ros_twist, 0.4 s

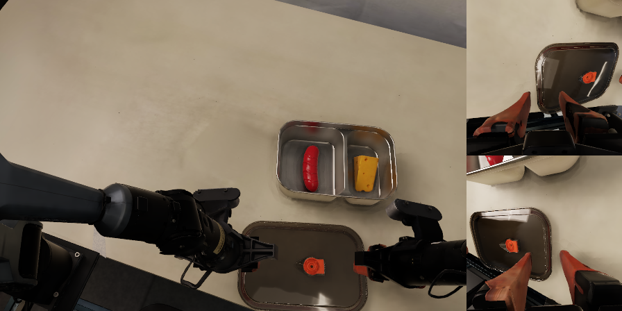R 175 -224 46, 1 38 -93, 23 -90 -37, 45. L 114 -9 47, 9 -35 -93, 23 -90 36, 46. Camera -9 -38 720, 41 14 -90, 32 -95 0

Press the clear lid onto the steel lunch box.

right_twist: {linear: {x: 0.001, y: 0.002, z: -0.028}, angular: {x: 0.00, y: -0.01, z: -0.03}}
right_gripper: {position: 0.045}
left_twist: {linear: {x: -0.001, y: -0.003, z: -0.027}, angular: {x: 0.00, y: 0.00, z: -0.01}}
left_gripper: {position: 0.046}
